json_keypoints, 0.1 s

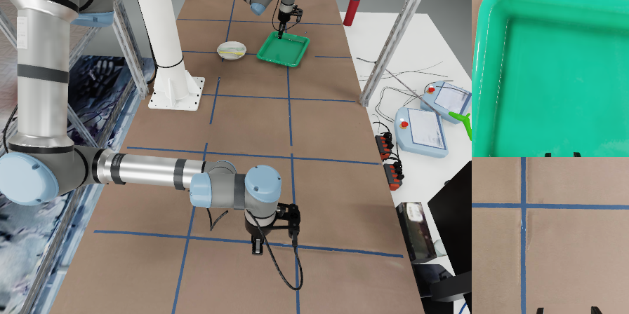R 459 -855 197, 0 -8 -100, 0 -100 8, 47. L 550 487 79, -6 12 -99, -16 -98 -11, 24. Camera 435 -1116 982, -7 58 -81, 100 9 -2
{"right": {"points": [459.1, -845.2, 316.9, 459.3, -821.6, 194.7, 459.5, -888.0, 200.0]}, "left": {"points": [557.8, 472.6, 197.7, 546.5, 465.2, 76.5, 553.6, 508.4, 81.2]}}

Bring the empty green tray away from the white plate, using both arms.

{"right": {"points": [459.1, -845.3, 316.9, 459.3, -821.9, 194.6, 459.5, -887.8, 199.9]}, "left": {"points": [617.4, 572.1, 229.8, 610.1, 553.3, 109.5, 622.5, 595.2, 110.1]}}
